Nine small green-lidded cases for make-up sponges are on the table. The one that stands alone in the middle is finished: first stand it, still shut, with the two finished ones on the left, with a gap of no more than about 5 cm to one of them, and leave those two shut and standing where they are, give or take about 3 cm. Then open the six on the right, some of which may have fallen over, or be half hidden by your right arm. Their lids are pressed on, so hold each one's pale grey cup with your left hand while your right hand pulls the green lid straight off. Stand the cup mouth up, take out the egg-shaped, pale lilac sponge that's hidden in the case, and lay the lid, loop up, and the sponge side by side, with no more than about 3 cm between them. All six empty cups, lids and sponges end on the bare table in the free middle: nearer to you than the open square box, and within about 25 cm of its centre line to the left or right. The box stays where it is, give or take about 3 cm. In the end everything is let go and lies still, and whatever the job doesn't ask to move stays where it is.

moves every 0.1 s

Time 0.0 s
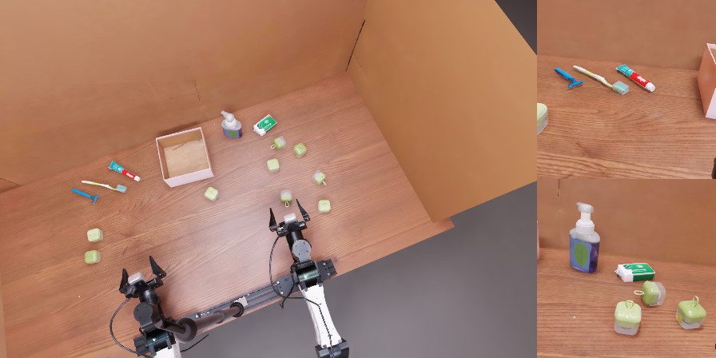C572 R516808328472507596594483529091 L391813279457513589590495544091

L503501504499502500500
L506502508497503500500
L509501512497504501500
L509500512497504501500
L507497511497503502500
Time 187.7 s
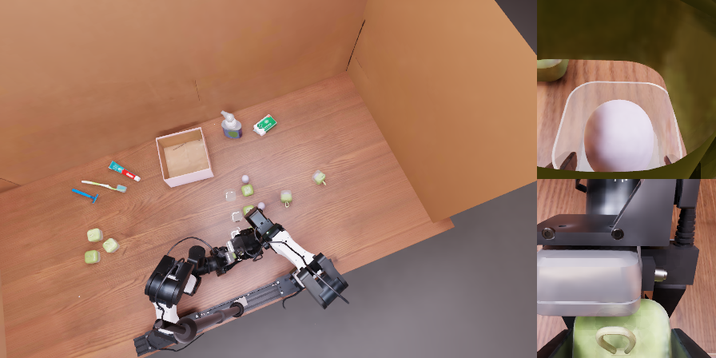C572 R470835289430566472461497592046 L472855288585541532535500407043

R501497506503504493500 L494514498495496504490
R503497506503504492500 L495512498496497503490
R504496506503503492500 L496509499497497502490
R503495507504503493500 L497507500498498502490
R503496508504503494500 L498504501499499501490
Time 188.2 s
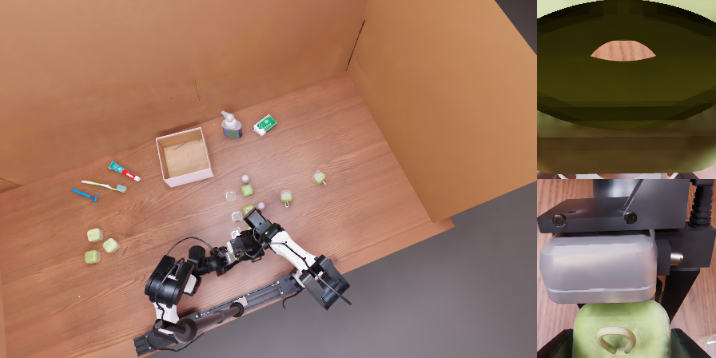C572 R473836288436572472463503593046 L472855288585541532535500407043

R503496507504503494500 L499502501499499500490
R502496507504503495500 L499502500
R500495507504502496500
R499495507504502498500
R498495507504501499500
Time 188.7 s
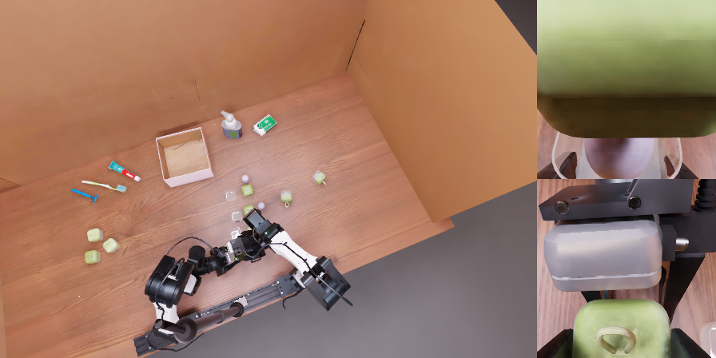C572 R474836288440575473464505593046 L472855288585541532535500407043

R498496507503501499500 L499502500
R498496507503501499500
R497496507503501499500
R498497505503501499500
R499499503
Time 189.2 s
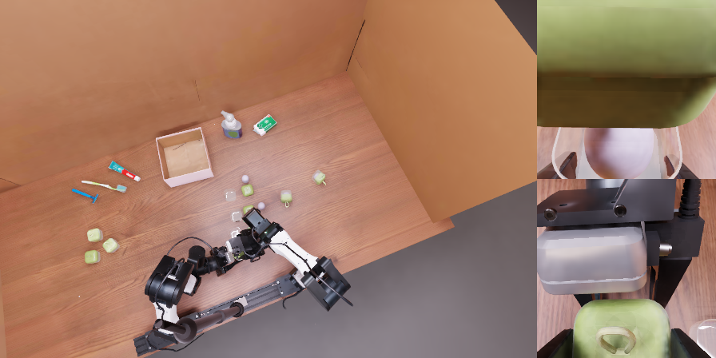C572 R474835290440576475465503594046 L472855288585541532536499407043

hold
hold
hold
hold
hold
R510499502 L500500500501500500490
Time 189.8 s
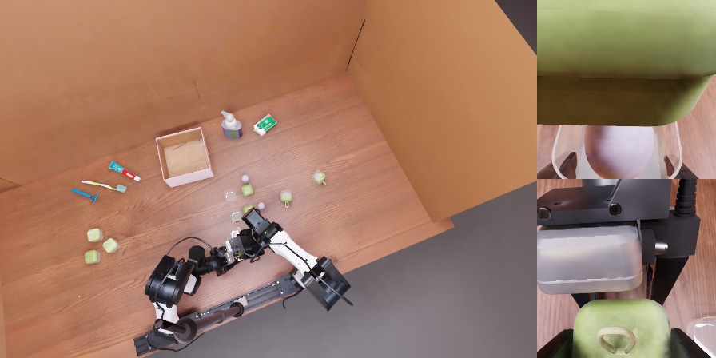C572 R474835290441577476465503594046 L472855288585541532536499407043

R519499504 L500499501
R524499508
R523499508502498503500
R522500506502497503500
R522501505502496504500
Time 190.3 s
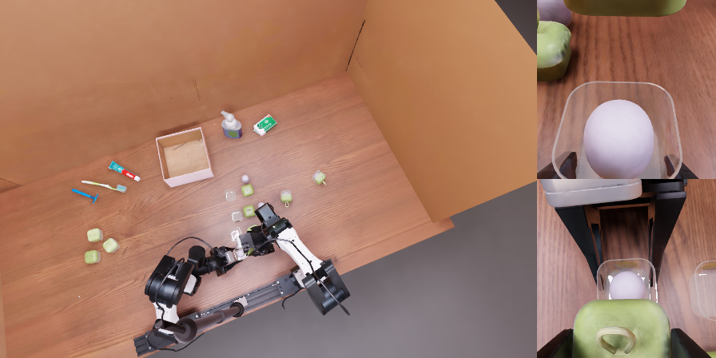C572 R484835293442578477469505595046 L472855288585541532536499407043

R520510504502495504500
R518519504502495504500
R512531498500495503500
R509540491498496502500
R506539488496497501500
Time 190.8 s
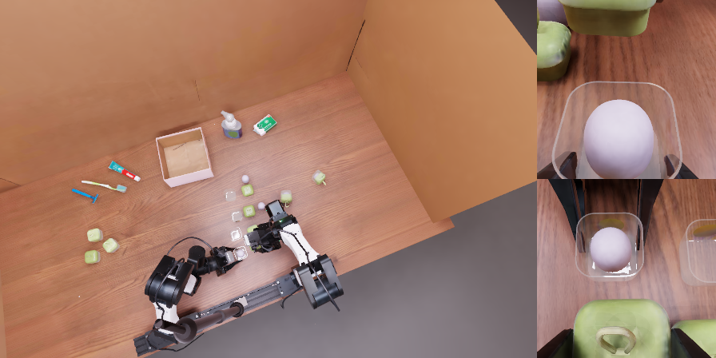C572 R489843297441578480466499594046 L472855288585541532536499407043

R505536486495498501500
R505530487494499501500
R505526486494499500500
R505519486494500501500
R505515486495500501500
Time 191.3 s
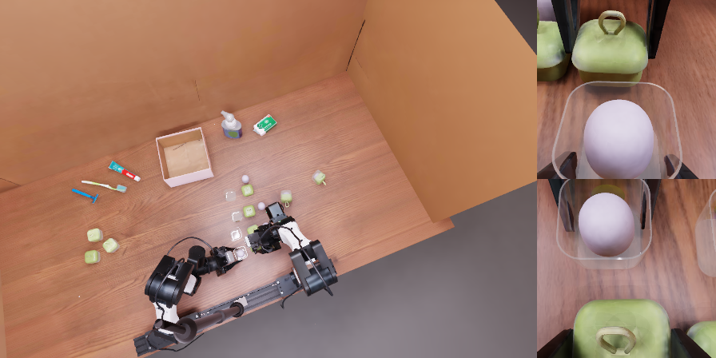C572 R489851297441578479465499594046 L472855288585541532536499407043

R505511486495500501517 L500500500500500500527
R505509487495500501517 L500500500500500500527
R505508487495500501510 L500500502501500500518
R505508487495500501500 L499501504
R505508487495500501500 L499501504
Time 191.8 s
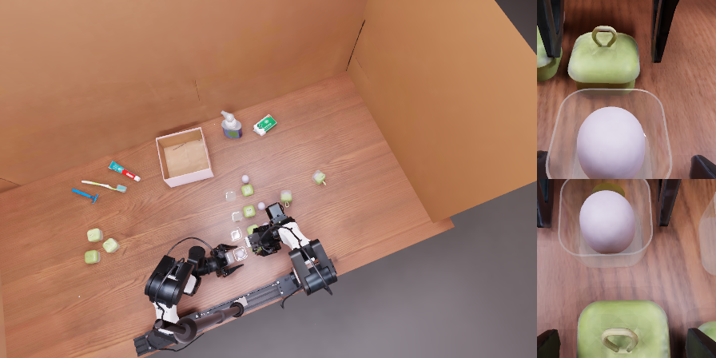C572 R489852296441578479466500594062 L473855287586541531534498406069

R504508487495500501500 L499501504
R500493497498499501500 L488499499
R495477508502499502500 L477497495
R493475514505500503500 L478496494
R489471519508502503500 L478493491
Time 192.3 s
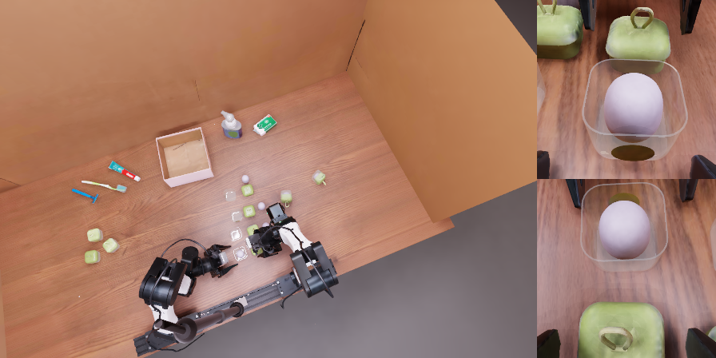C572 R489849295441577476465502594062 L466855287584542534538499407070

R490472510505505500500 L477492488501502499500
R490476505502510496495 L472490489502499498500
R491482502501513493495 L472489490504498498500
R493489500499516490494 L473488492504498498500
R495493499498519488495 L475487494505498498500
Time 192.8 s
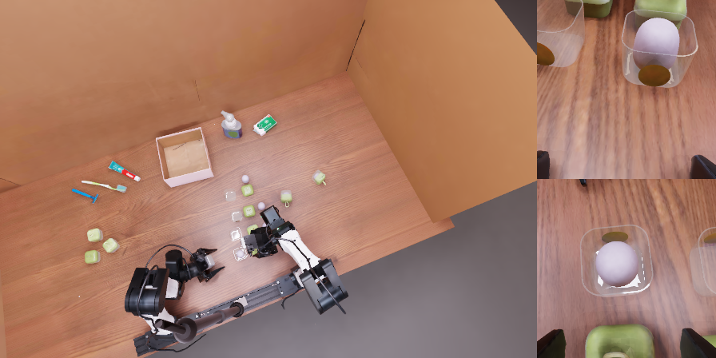C572 R486842293442580483473502596055 L452854285580545540546496411070

R497496498497520486494 L476486496506498498500
R499497498497521486495 L477486496506499498500
R498496501498522486494 L478484498508499498500
R496493505500522487495 L478483500509499498500
R493490508501522488494 L479483501510499498500
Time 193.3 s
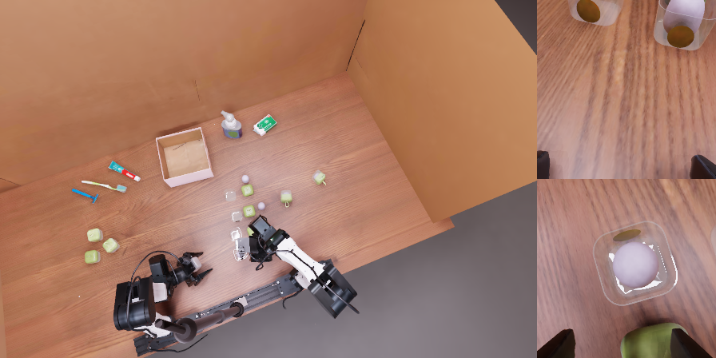C572 R485843289454588487492511599046 L441854282576547546555492417070

R490487511503523489494 L479482503511499499500
R488487511504523490494 L479482505512500499500
R487488510504523489495 L479480508513500500500
R486490509504523488494 L477479511515500501500
R485491509504524488494 L476479513515499502500
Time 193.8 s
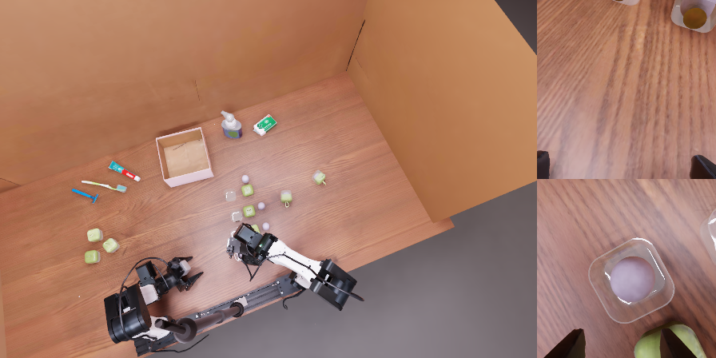C572 R481841288467594495514510599035 L432854279572548550562487423070

R485493510505526488494 L474478514516499502500
R485494510505527488494 L473477515517499502500
R486503510505523491494 L471476516518499503500
R487511510506519495500 L470476516518499503500
R490507510506513498500 L468475516518498503500
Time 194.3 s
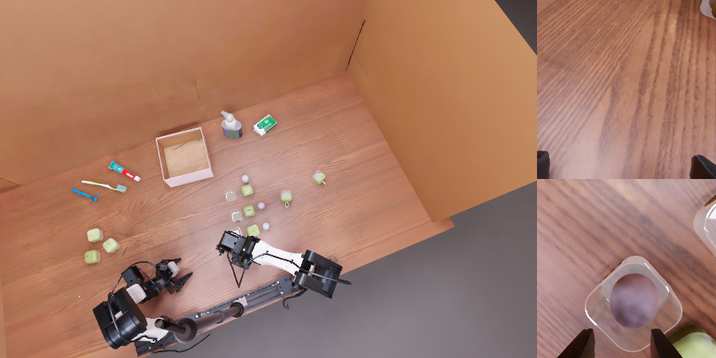C572 R476844287480598501537507593027 L421852278568549555568487428070

R495501509505508499500 L466476516519498503500
R497497508505505499500 L466477515518497503500
R496496507505503500500 L469479515517498504500
R496496507505503500500 L472480515517498504500
R496496506505502500500 L479482515516499503500
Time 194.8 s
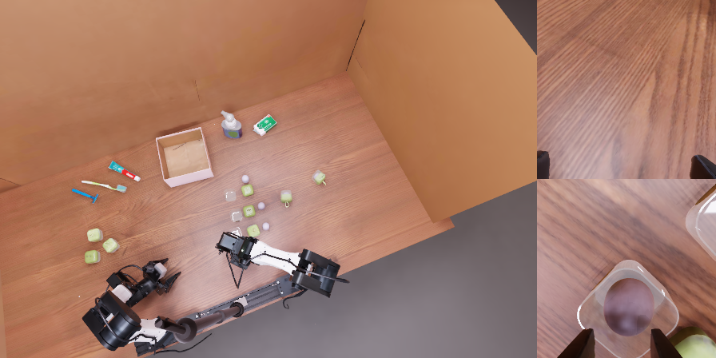C572 R476845288482598503541504591027 L411850278563548561573490432070

R496496506504502500500 L481483514514499503500
R496496505503501501500 L483483513513499502500
R496496504 L482483514513498502500
R497497502 L482484514513498502500
R497498501 L483484514512498501500
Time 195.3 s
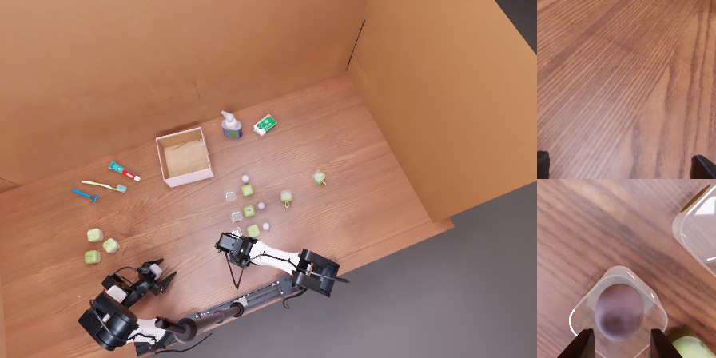C572 R476844290482598507542502591027 L407849278561547563574492434070

R498498500 L483484514512498501500
L484484514512498502500
L486484514512498502500
L489485513512499502500
L490485513511499501500
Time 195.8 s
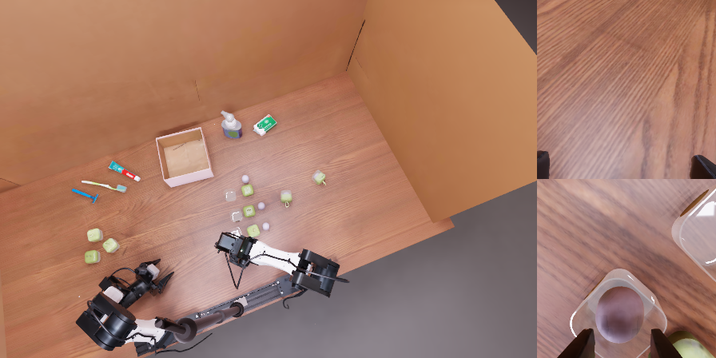C572 R475844290482598507542501591027 L405849278560547565575493435070

L490485514511499501500
L490485514511499501500
L491485514511499501500
L493487512510499501500
L496489509508499500500
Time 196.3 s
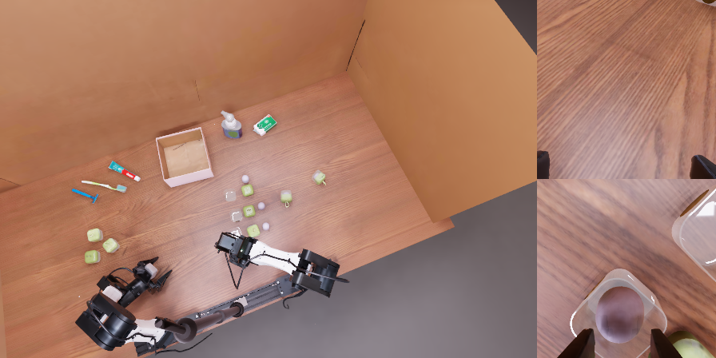C572 R475844290482598507542501591027 L403847280560544567576496435070

L497492506506500500500
L498494504504500500500
L499497502
hold
hold
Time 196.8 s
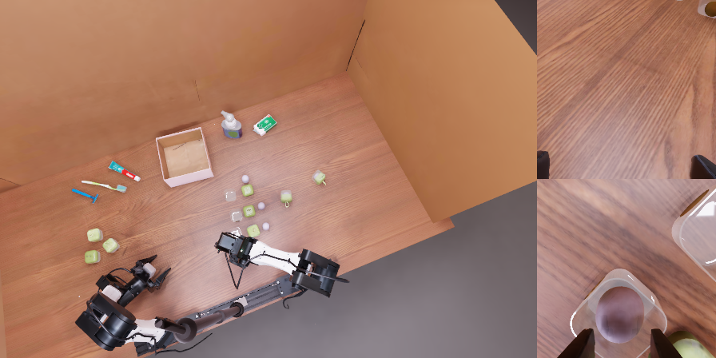C572 R475844290482598507542501591027 L403845281560540569576499435070

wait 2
R499502498
R498504496499500499500
R499504497
R500503499
R500504499
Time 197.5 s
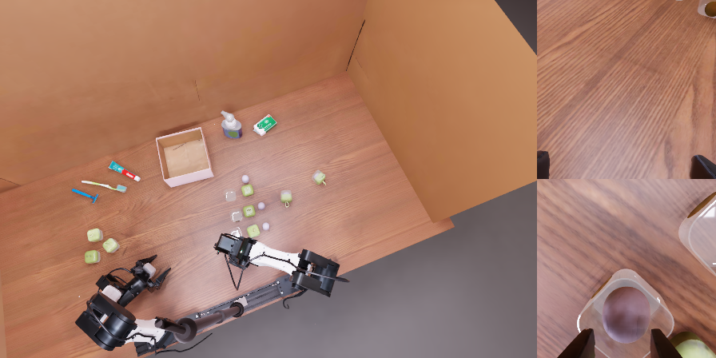C572 R475844289481598507541502591027 L403845281560540569576499435070

R500504500
R501504500
R501504500
R501503500
R500502500
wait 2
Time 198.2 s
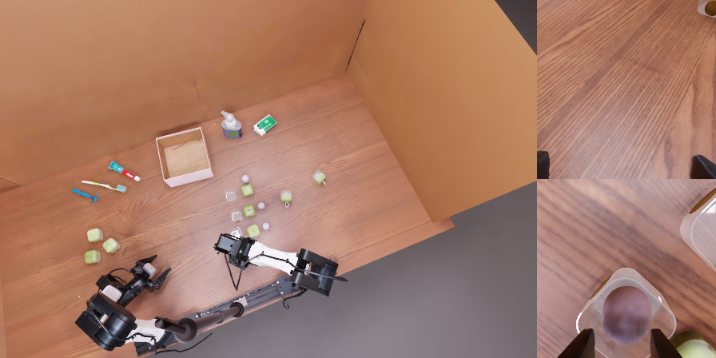C572 R475845289483598506542502591027 L402845281560540569576499435070

hold
hold
R499507501500499498500
R499514502499499497500
R500517501499499495500
R503516500499499495500
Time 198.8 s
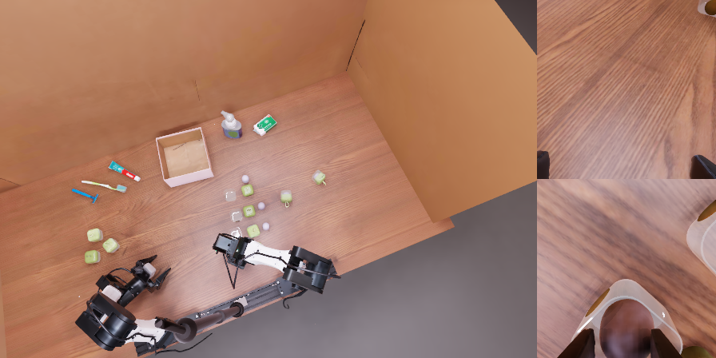C572 R474849289485599505542501591027 L402845281560541569576499435070

R503512500499499496500
R503510499499499497500
R504509498498499497500
R504506498
R504506498499499498495
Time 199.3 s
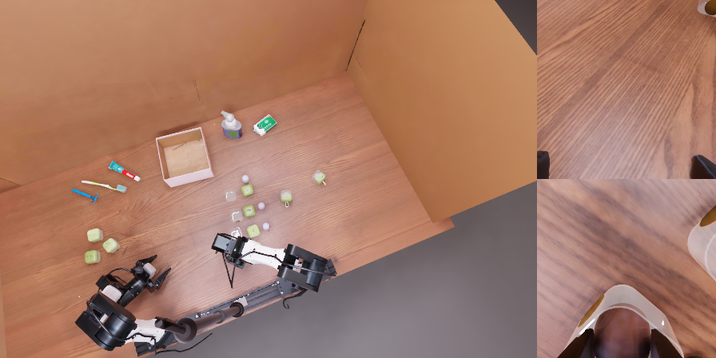C572 R474850290487599505543501590026 L402845281560541569576499435070

R504506498499499498495
R504505498499499498495
R505505498499499498495
R504505498499499498495
R504505498499499498495
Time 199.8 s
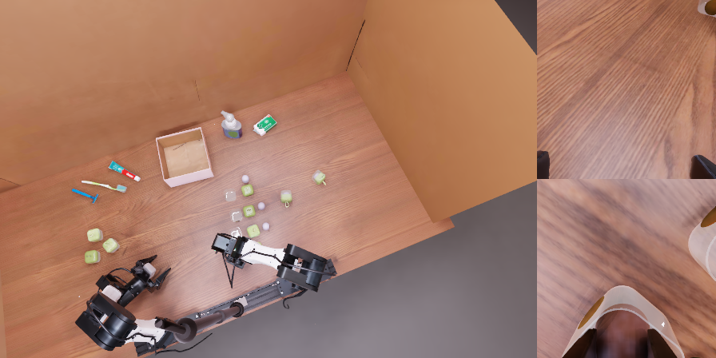C572 R474851290487599505543501590023 L402845281560541569576499435070

R504495498500499501509
R504486498501499504500
R503476498502500507500
R503467498503500510500
R503465499504500511500
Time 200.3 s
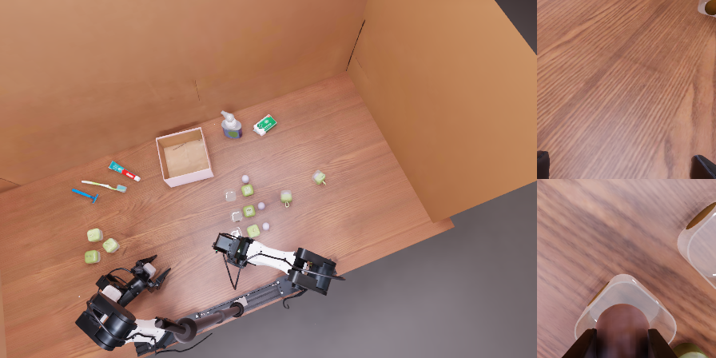C572 R473844290480598508542501591024 L402845281560541569576499435070

R503466499504499511500
R507471499504499511500
R510474501504500511500
R524483505503500505500
R538492509501500499500
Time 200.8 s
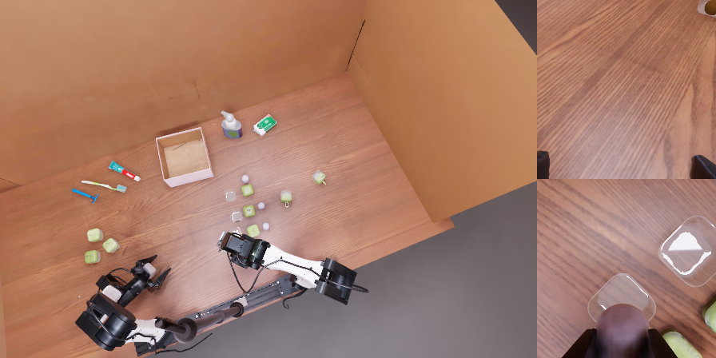C572 R476832291468594514543502590024 L403845281560541569576499435070

R543499511501499496500
R540500510502497497500
R536501507502496497500
R534503506501496497500
R532504505501496497500
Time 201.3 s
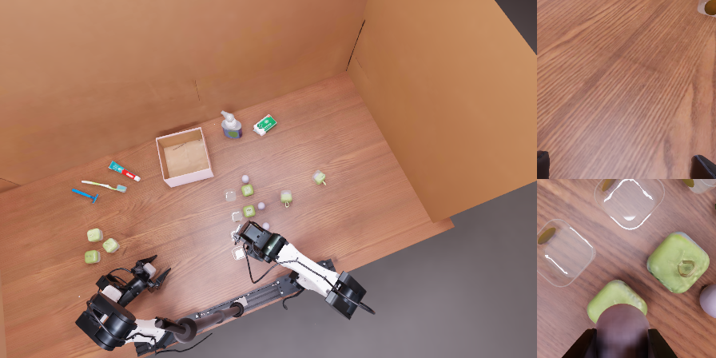C572 R490831297472595516545498589024 L403845281560541569576499435070

R531505504501496497500
R529509503501496497500
R526513502500496497500
R522514499500496497500
R515515497500496498500
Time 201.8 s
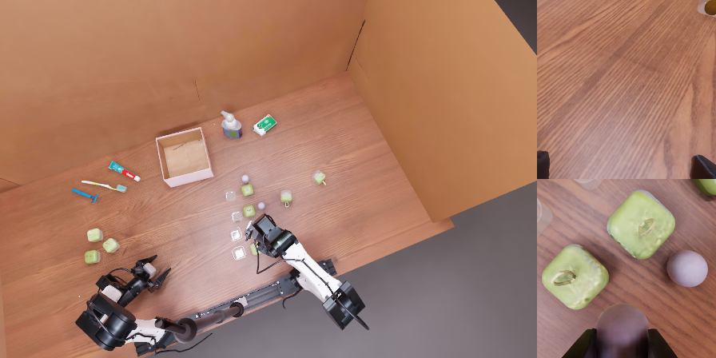C572 R499834300476596517544496590024 L403845281560541569576499435070

R510514496500496499500
R507514496
R506513495500498499500
R506513495
R507513495
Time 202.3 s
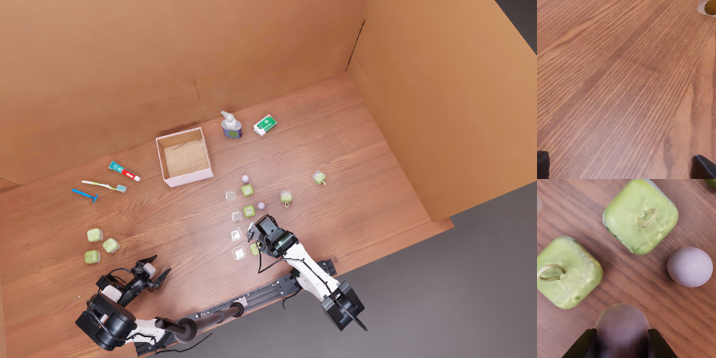C572 R501838301476596517542495591024 L403845281560541569576499435070

R507513496500500498500
R507511496
R507509496
R507507496
R506506496
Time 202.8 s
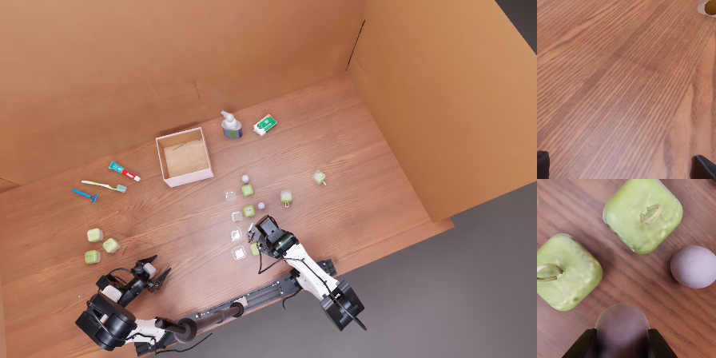C572 R501840300476596517542494591024 L403845281560541569576499435070

R506506497
R507506497
R505504498
R503501499
hold
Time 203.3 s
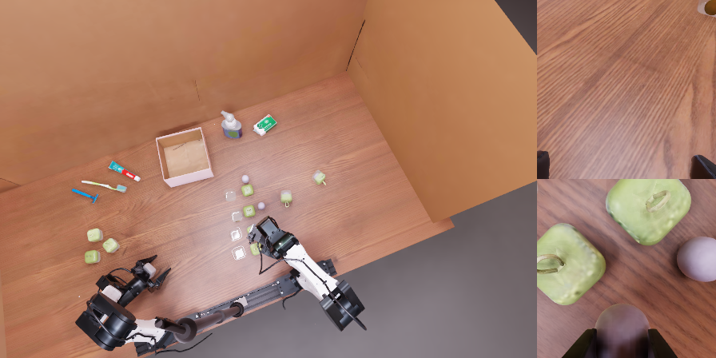C572 R502841299477596516542495591024 L403845281560541569576499435070

hold
hold
hold
hold
R500511499496500496500
R498522499492500493500
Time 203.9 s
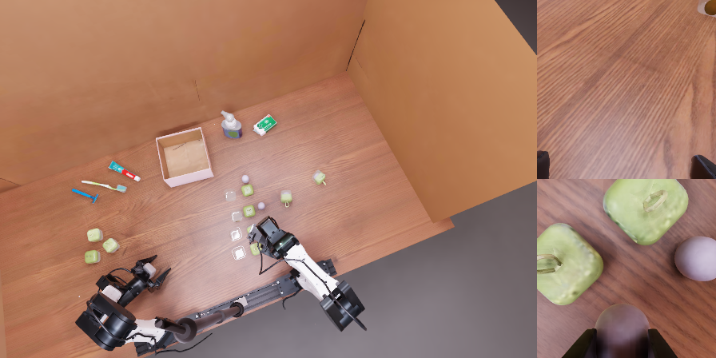C572 R502842300478596516542495591024 L403845281560541569576499435070

R498527498490500492500
R500526497490500492500
R499517498494500495500
R498513499496500496500
R498507499498500498518
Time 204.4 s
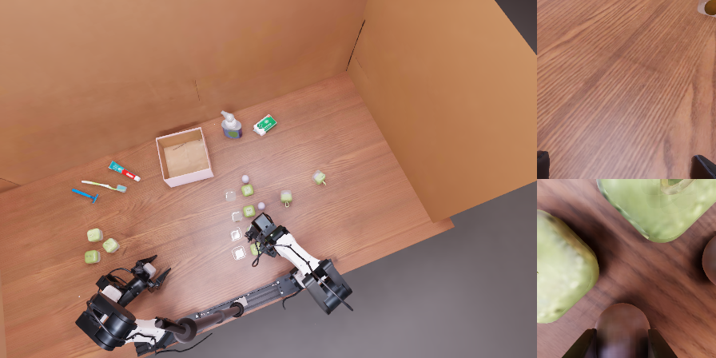C572 R502851299487599505542501591028 L403845281560541569576499435070

R498504499498500499518
R498502499499500499510
R497502499
R497501499
R497501500
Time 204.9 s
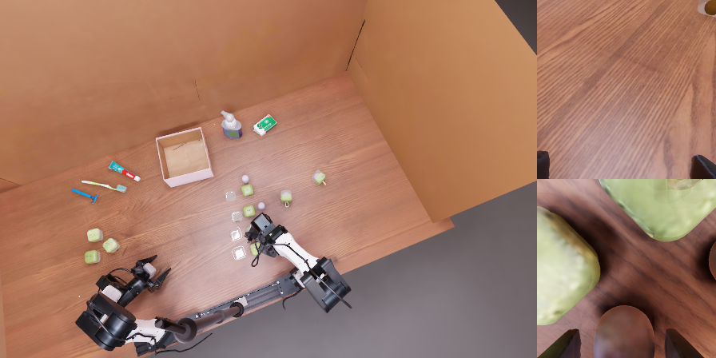C572 R503852299488599504541501591041 L403845281560541569576499435070

R492483506502501502500
R487464512504501504500
R487452517506502506500
R489449520508504507500
R497458520510510508500
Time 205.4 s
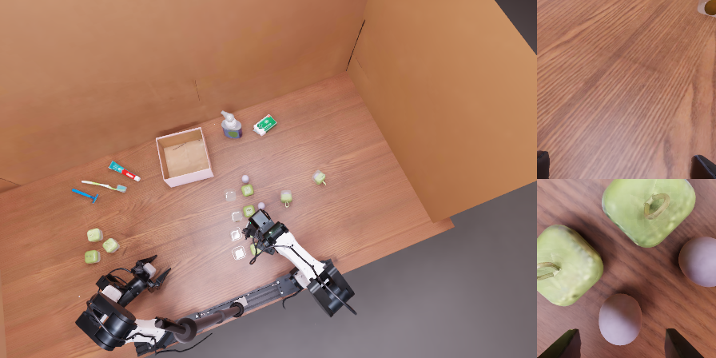C572 R501840301486599507543500590041 L403845281560541569576499435070

R503465521512516509500
R507469524513521510506
R509470525513523510506
R511475525512523509506
R513480525512523509500
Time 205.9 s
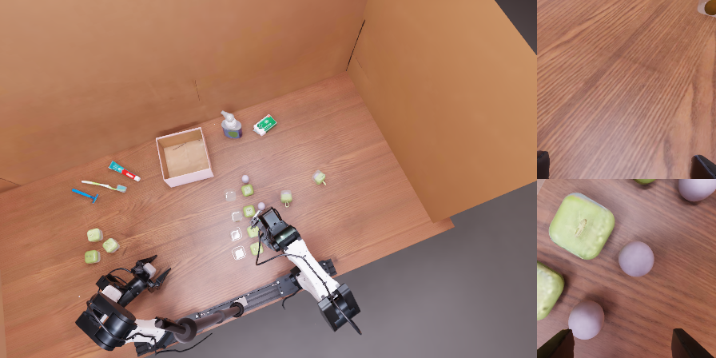C572 R504832308480595526564493576048 L403845281560541569576499435070

R514487525512524509505
R517494522511524508500
R519503517508524507505
R520507515507524506500
R519506518508524507505
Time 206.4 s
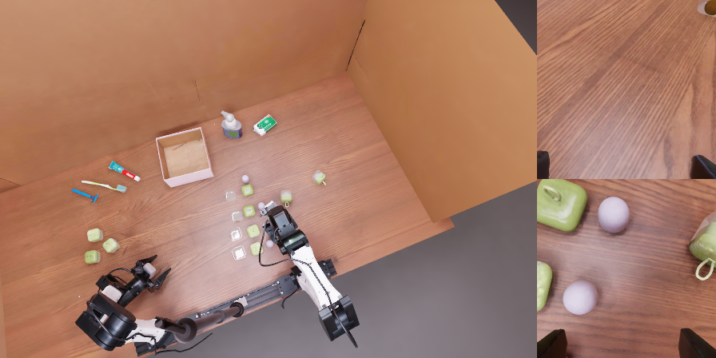C572 R509830318480587546584491553056 L403845281560541569576499435070

R518504520510524507500
R519504522510524508505
R520505522510524508500
R521506522510525508500
R520506521509524507500
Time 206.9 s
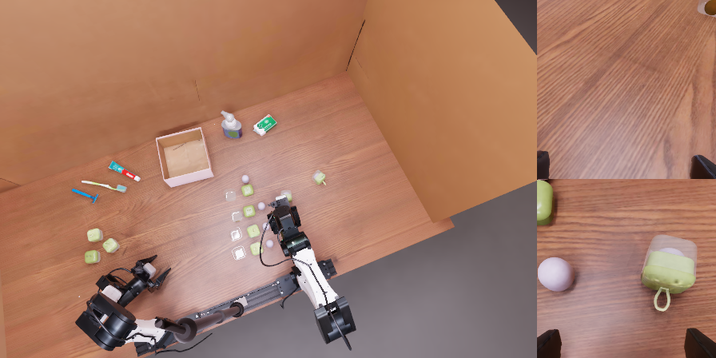C572 R514831328487575565596495526061 L403845281560541569576499435070

R516507512504518505500
R516509510504518505505
R514509511506517505505
R514509509504516504500
R513511504501511502500
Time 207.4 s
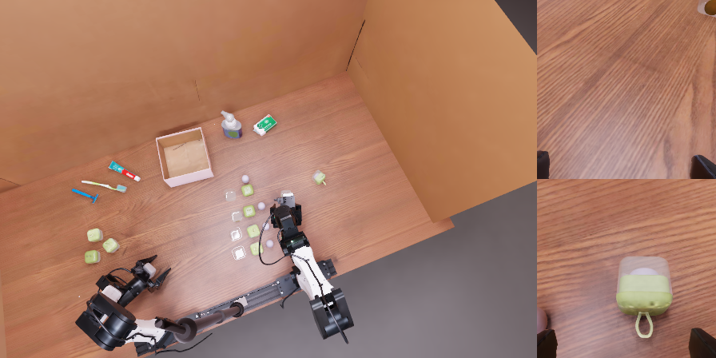C572 R517834333495569572600500507065 L403845281560541569576499435070

R510510502500507501500
R508511501500505500500
R507512500500504499500
R507512500500503499500
R507511500499503499500
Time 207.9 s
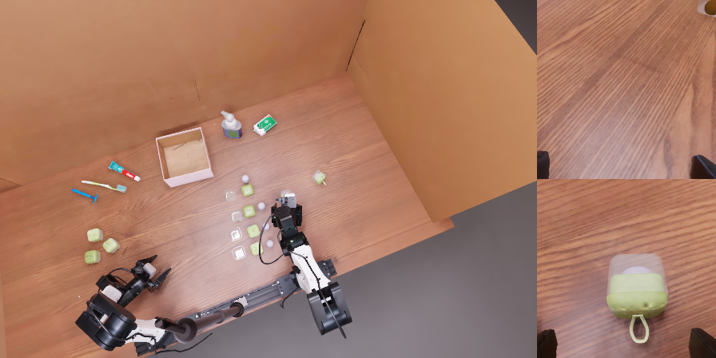C572 R518838334497568573600501504065 L403845281560541569576499435070

R506508500
R505505500
R505503500
R505502500
R505502500
R505502500
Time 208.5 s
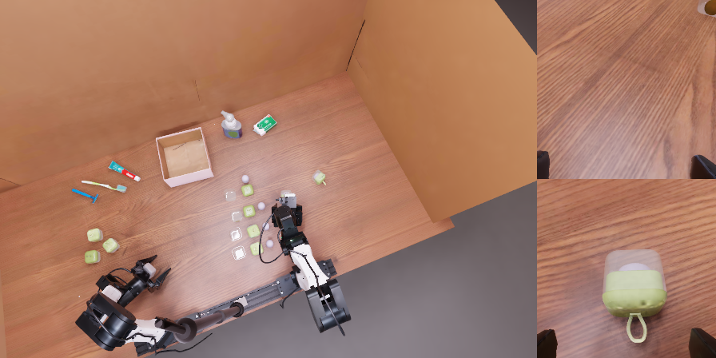C572 R519839334497569573600501503065 L403845281560541569576499435070

R504502499
R503501500
hold
hold
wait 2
R500505504
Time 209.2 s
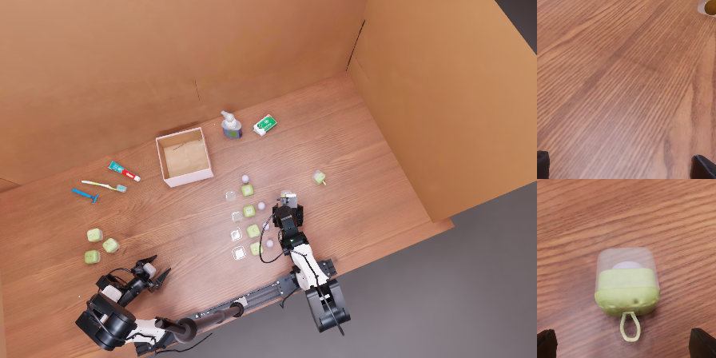C572 R520839335499568573600500501065 L403845281560541569576499435070

R501510508500499500500
R501515508499498500500
R500517506498496500500
R497516506498494500500
R495516506498494500500
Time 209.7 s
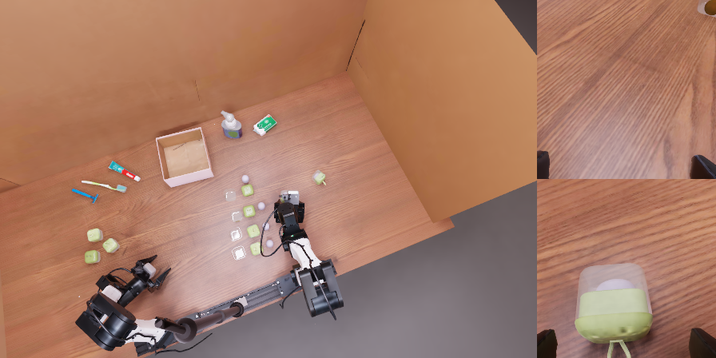C572 R522844340500567574600501499065 L403845281560541569576499435070

R494515506498494500500
R494515506497494499500
R495514506498495499500
R494511506498495500500
R494508506499496500500
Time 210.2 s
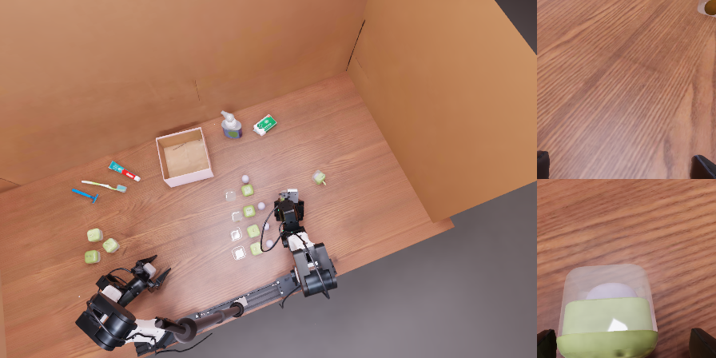C572 R522850342500569573600500500065 L403845281560541569576499435070

R494506507499496501500
R494504508500496501500
R493503509501496501500
R492501510501496501500
R493500508500496500500
